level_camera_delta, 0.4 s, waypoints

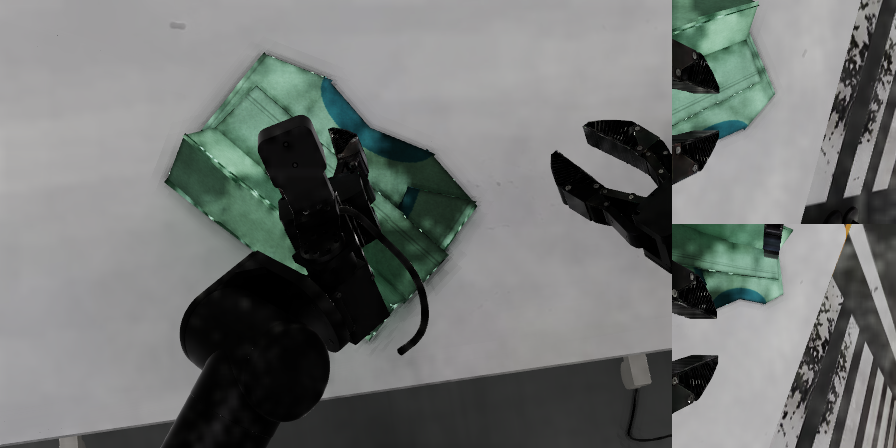R 231 956 331, -52 57 64, 76 -3 65, 33. L -19 1044 363, -10 67 73, 93 -20 31, 35. Camera 1161, 0 96 26, 100 0 0

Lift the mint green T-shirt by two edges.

R481561527490493495499 L536548517488496497499
